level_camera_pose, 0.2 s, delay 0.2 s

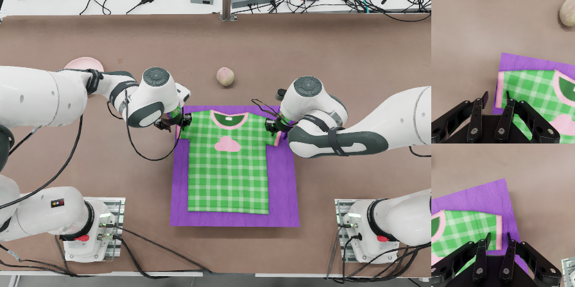R 230 942 347, 0 100 0, 96 0 -29, 45. L -171 944 377, 0 100 -1, 99 0 14, 49. Camera 1042, -2 95 32, 100 2 0
R557736337500600500596500471045 L457736344500600499599500514049

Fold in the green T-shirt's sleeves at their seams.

R559734336500600501596500472045 L457734345500600500599500514044
